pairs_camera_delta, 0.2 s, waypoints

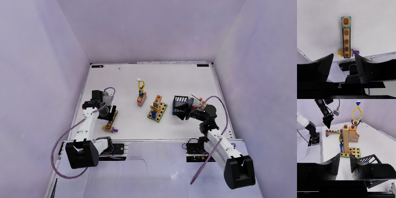R 167 71 857, -93 -30 21, 37 -79 48, 35. L -281 130 925, 7 24 97, 98 18 -11, 72. Camera 953, -2 -51 -86

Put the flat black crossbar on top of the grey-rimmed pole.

R: position x=+0 y=+0 z=+0 rotation rx=-0.1 ry=+0.0 rz=+0.0 grip=+1 | L: position x=+3 y=+9 z=+0 rotation rx=-1.5 ry=+0.4 rz=-0.2 grip=-1
